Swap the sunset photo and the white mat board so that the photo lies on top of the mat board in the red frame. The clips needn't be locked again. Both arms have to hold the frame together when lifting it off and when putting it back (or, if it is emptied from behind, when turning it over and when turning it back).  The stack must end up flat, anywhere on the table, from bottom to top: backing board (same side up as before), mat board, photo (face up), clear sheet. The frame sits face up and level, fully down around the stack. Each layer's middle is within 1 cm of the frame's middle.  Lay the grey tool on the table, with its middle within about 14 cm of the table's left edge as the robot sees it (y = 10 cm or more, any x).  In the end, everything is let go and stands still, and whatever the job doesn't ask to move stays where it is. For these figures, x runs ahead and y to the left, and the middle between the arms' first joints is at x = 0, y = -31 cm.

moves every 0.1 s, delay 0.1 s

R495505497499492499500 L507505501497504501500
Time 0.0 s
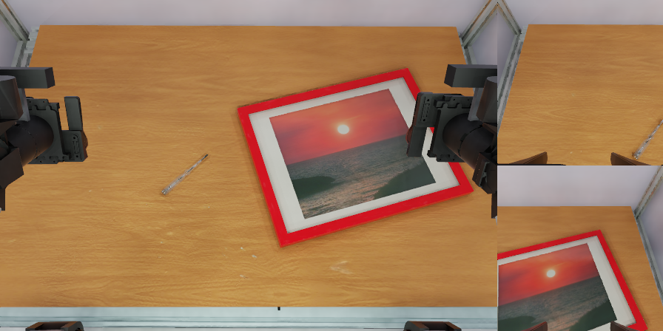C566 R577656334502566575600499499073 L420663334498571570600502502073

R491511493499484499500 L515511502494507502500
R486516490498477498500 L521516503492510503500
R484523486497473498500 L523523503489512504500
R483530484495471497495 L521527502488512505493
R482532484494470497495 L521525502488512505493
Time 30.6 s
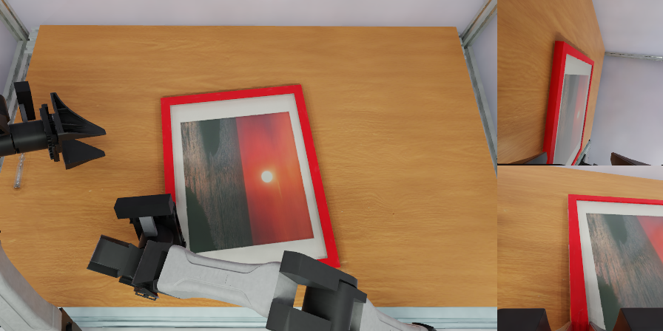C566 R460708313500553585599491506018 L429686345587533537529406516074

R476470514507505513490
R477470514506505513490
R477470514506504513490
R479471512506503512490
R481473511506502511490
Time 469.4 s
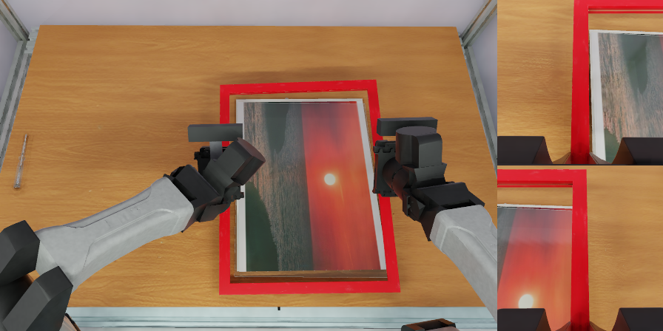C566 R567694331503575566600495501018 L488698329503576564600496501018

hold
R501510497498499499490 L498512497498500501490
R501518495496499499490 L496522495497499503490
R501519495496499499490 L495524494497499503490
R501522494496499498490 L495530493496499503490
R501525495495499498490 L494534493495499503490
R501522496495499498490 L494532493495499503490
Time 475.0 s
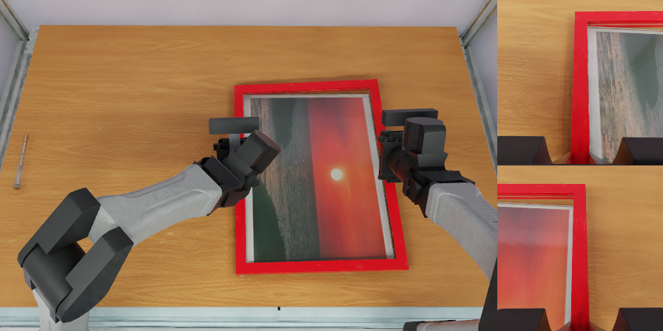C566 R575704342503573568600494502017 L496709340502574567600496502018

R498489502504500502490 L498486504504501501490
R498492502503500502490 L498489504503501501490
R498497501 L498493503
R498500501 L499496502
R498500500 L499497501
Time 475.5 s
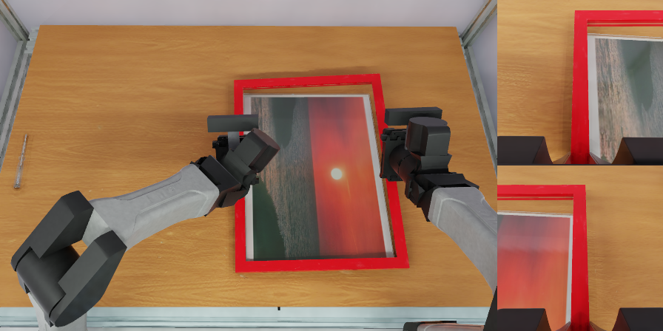C566 R575701343503571571600494502017 L496706340503573569600495501018

L499498501
L499498501
hold
hold
hold
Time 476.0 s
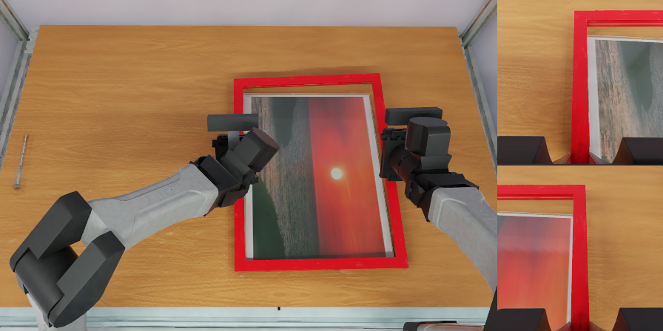C566 R574701343502570571600495501017 L496705341503572569600496501018

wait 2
R499506495498500500490 L496506496499500501490
R499511492497500500490 L493512492497500503490
R499514489496500500490 L491515489496500503490
R501513490496499500490 L491515490496499503490
R502508494 L493512493497499503490
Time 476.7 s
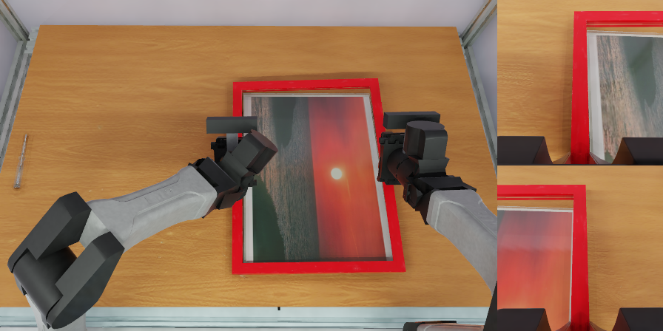C566 R573703341502572569600497501017 L494707339503573568600496500018

R503503499499499499490 L495508496
R503500502501499498490 L497506499500499501490
R503498505502499498490 L499504500501499500490
R503497506503499498490 L500504501
R503496507503499499490 L502501502501499500490
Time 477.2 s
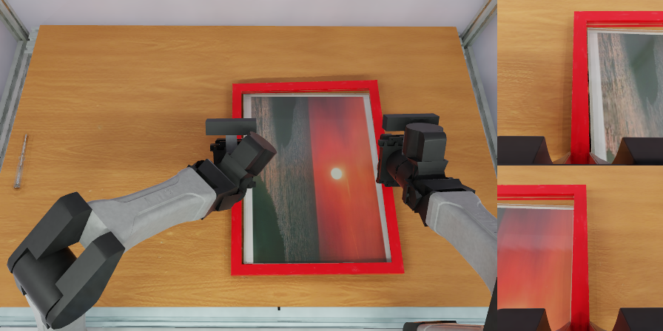C566 R573704341501572570600497501017 L494707339503573568600496500018

R503494507503499499490 L504498503501499499490
R503495506 L504498503
R503496505 L504499502
R503496505 L504499502
R503496505 L504499502
R503496505 L504499502
R503496505 L504499502
R503496505 L504499502
R502497504 L504500502
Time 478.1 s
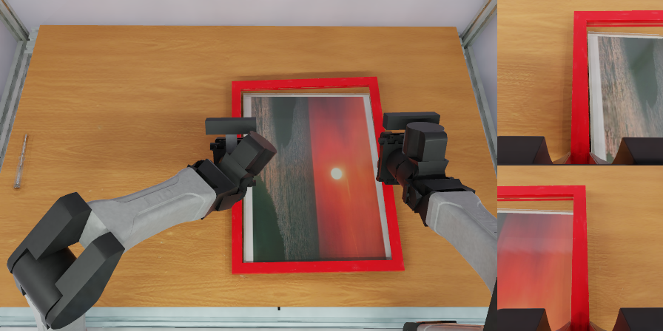C566 R573703342501570571600497502017 L494707340502572569600496501018

R502497503 L504500501
R502498502 L504501500
R502498502 L503501500
R502498502 L503502500
R502498502 L503502500
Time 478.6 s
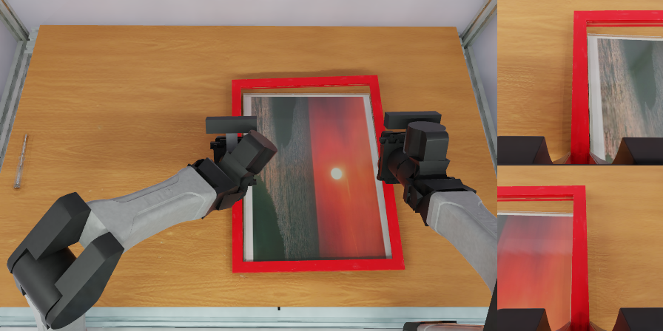C566 R573703342501569572600497502017 L494706340502572570600496501018

R501499501 L503503500
L502503499
L501503499
L501503499
L501502499
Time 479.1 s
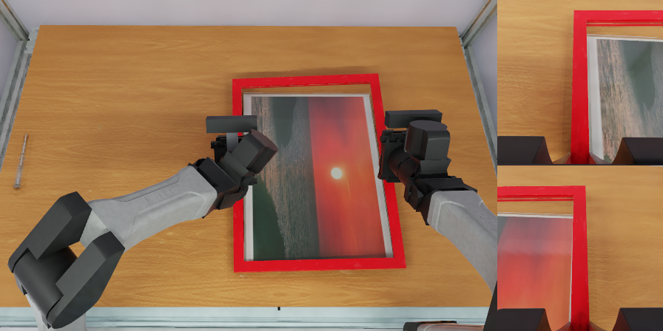C566 R574702343501569572600497502017 L495706340503572570600496501018

L501502499
L501502499
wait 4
R501503503 L505504502
R504504507 L510508504
R505503510501500501490 L510507506
R504501513 L508504507
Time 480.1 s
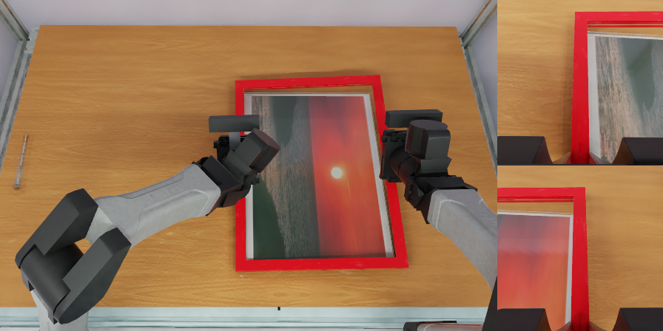C566 R575703343503570572600495501018 L497708341503573569600495501018

R503499515503499503490 L507501509502500501490
R503499517503499504490 L507499510
R502502517503499505490 L506500511502500502490
R501503517503499505490 L506500511502500503490
R501505516502499506490 L505501512501500503490
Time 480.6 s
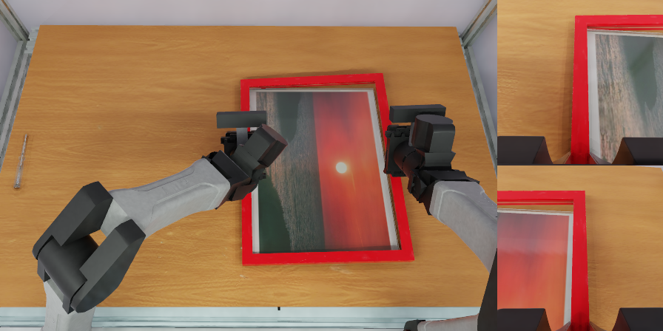C566 R579704347503569572600494501018 L500709345502572569600495502018

R500506516502499506490 L504502512501500504490
R500508516502499506490 L504504511501501503490
R499510514501499506490 L504506510501501503490
R498512512500500506490 L503508509500501503490
R498513511499500506490 L504510508499502503490
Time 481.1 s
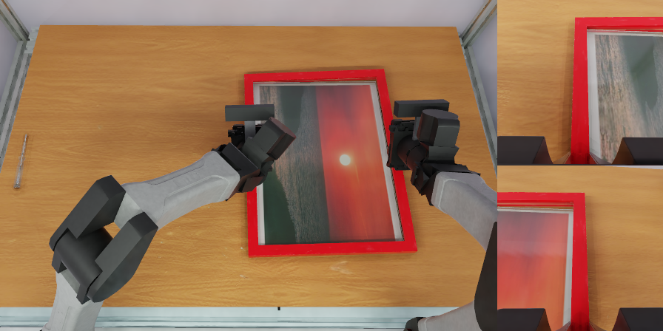C566 R581707352501568573600496502018 L502709349500571570600498502018

R498514509499500506490 L504511505498502503490
R498515507498500506490 L504512503497502503490
R498515504498500506490 L503512502496502503490
R498513503497501505490 L503511501496502502490
R496510498497501504490 L501509497497502501490
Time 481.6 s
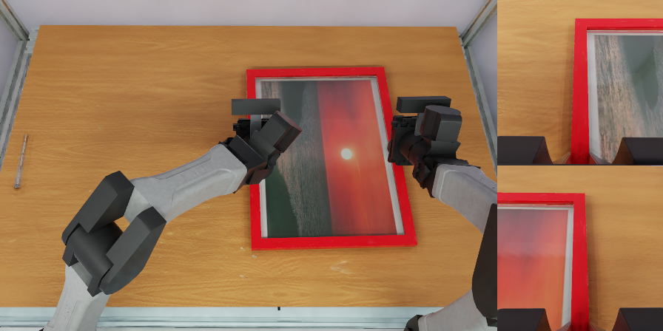C566 R582709355499568573600499503017 L503709352497571570600501503018

R495507495498501504490 L499507494497502500490
R494506492498501504490 L497506491497502500490
R494505490498501503490 L496504489497502500490
R493504488498501503490 L495503487496502500490
R494504488498501503490 L495503488496502500490
R494504488498501503490 L495503488497502500490
R494504488498501503490 L495503488497502500490
R494504488498501503490 L494503488496502500490
R494505488497501503490 L494503488496502500490
